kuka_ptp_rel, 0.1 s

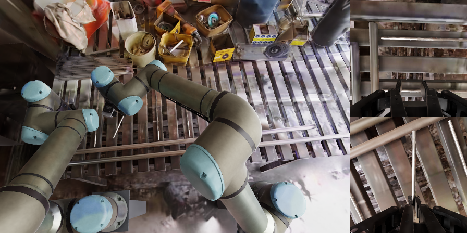R joints 134 -51 75 -115 -91 66, 429 269 74, 0 0 -100, 36 93 0, 8. L joints 92 -94 132 -129 -91 91, 370 473 95, 0 0 -100, 100 3 0, 39. Camera 13 50 976, 39 -3 -92, -7 -100 0

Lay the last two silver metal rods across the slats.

R: PTP_REL {A1 0.04, A2 0.24, A3 0.29, A4 -0.56, A5 -0.03, A6 -3.11}
R: GRIP(0.0)
L: GRIP(39.3)
